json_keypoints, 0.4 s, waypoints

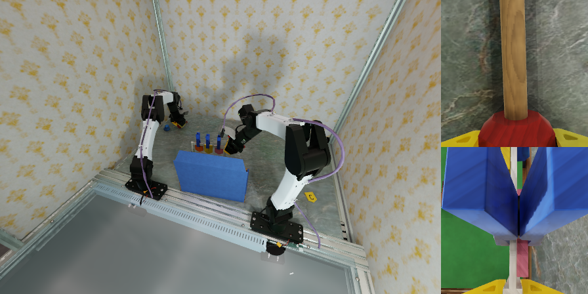R 201 -32 180, -9 64 -76, 99 14 0, 8. L 527 414 24, 20 -4 -98, -17 -98 1, 33. Camera -395 -209 710, 73 25 -64, 32 -95 0
{"right": {"points": [211.4, -109.4, 271.7, 187.3, -34.3, 180.2, 214.8, -30.4, 180.4]}, "left": {"points": [503.0, 418.8, 142.0, 521.9, 387.5, 24.7, 531.1, 440.0, 24.2]}}

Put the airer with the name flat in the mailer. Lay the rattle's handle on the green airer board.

{"right": {"points": [212.6, -108.4, 222.4, 191.8, -34.9, 129.3, 211.6, -32.1, 129.3]}, "left": {"points": [503.0, 418.3, 144.7, 524.2, 403.3, 27.1, 527.7, 423.0, 26.9]}}
